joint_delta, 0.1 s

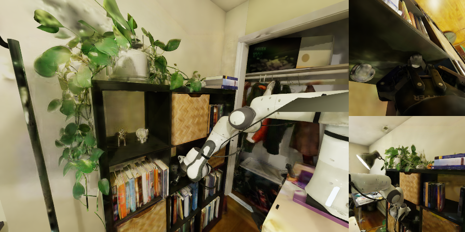R joints -1 94 16 -70 -13 189 -26, 683 194 -710, 41 28 -87, -55 84 1, 34. Camera 66 683 -46, 77 -61 -19, -61 -79 2

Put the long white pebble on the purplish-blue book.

R497462490441503522507466
